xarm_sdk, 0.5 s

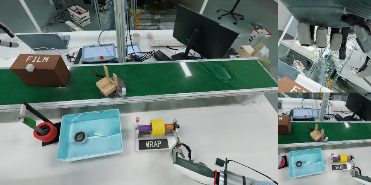R 317 -217 125, 93 7 -37, -8 100 0, 23, tips 28 92 189, 29 131 190, 32 113 125, 3 132 142, -23 143 118. L 589 485 491, 55 -67 -50, 78 63 0, 42, tips -21 89 196, -24 145 202, -19 114 125, -3 124 104, 16 127 84. Camera 154 25 818, 56 -4 -83, 1 -100 6
right.set_servo_cartesian([317.3, -217.2, 124.6, 179.5, 68.2, -176.0])
right.set_gripper_position(204)
right.move_thumb(27.6, 91.9, 189.0)
right.move_index(29.0, 131.0, 190.4)
right.move_middle(32.4, 113.5, 124.6)
right.move_ring(2.7, 131.5, 142.4)
right.move_little(-22.7, 143.1, 118.5)
left.set_servo_cartesian([588.6, 484.7, 491.1, 179.8, 60.2, 128.7])
left.set_gripper_position(367)
left.move_thumb(-21.1, 88.9, 196.3)
left.move_index(-24.3, 144.8, 201.5)
left.move_middle(-18.6, 114.2, 124.5)
left.move_ring(-2.7, 123.7, 104.2)
left.move_little(16.3, 127.3, 83.8)

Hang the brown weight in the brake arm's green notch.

right.set_servo_cartesian([336.4, -216.4, 116.6, 179.7, 68.1, -175.9])
right.set_gripper_position(0)
right.move_thumb(27.8, 91.1, 189.5)
right.move_index(29.3, 131.9, 191.1)
right.move_middle(32.4, 113.4, 124.7)
left.set_servo_cartesian([588.6, 484.6, 491.0, 179.8, 60.2, 128.7])
left.set_gripper_position(414)
left.move_thumb(-20.8, 89.7, 196.0)
left.move_index(-24.0, 144.1, 201.2)
